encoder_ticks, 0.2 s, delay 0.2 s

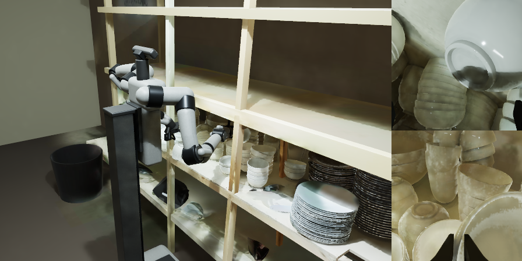R joints 9 36 -20 -126 21 17 -2, 508 -67 236, 84 50 -21, 51 -86 2, 7. L joints -24 88 -71 -133 -74 17 -26, 338 226 146, 57 -11 -81, -42 82 -40, 88. Camera -761 -1414 906, 56 75 -34, 80 -60 0
2147,2457,1819,616,2283,2240,2030,7,1779,3051,1244,537,1207,2241,1747,88

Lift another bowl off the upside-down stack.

2085,2451,1772,635,2175,2352,2081,0,1780,3015,1213,540,1039,2260,1586,90
